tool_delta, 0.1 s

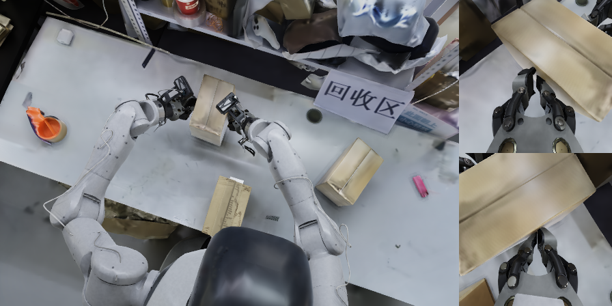R 2 1103 389, -51 66 55, 73 0 68, 0. L -121 1094 422, 71 59 40, 49 0 -87, 0. Camera 1206, 0 98 22, 100 0 0

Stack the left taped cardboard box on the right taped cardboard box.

R528496483501504499500 L528504486499503502500
